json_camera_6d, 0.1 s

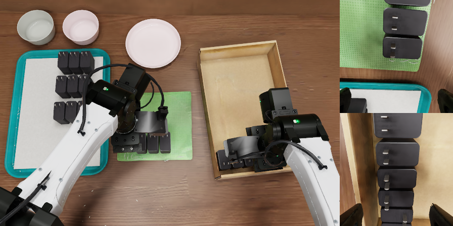R 229 102 749, 0 29 96, -12 -95 29, 63. L -105 50 756, -2 29 96, 6 96 -29, 82. Camera 877, 1 -28 -96
{"right": {"position": [0.229, 0.102, 0.749], "rotation": [-0.993, 0.116, -0.033, -0.121, -0.951, 0.286], "gripper": 0.063}, "left": {"position": [-0.105, 0.050, 0.756], "rotation": [0.998, -0.053, 0.032, 0.060, 0.955, -0.290], "gripper": 0.082}}

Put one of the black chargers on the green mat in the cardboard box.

{"right": {"position": [0.229, 0.103, 0.749], "rotation": [-0.993, 0.114, -0.033, -0.119, -0.951, 0.285], "gripper": 0.063}, "left": {"position": [-0.180, 0.010, 0.750], "rotation": [0.998, -0.049, 0.027, 0.054, 0.964, -0.260], "gripper": 0.083}}
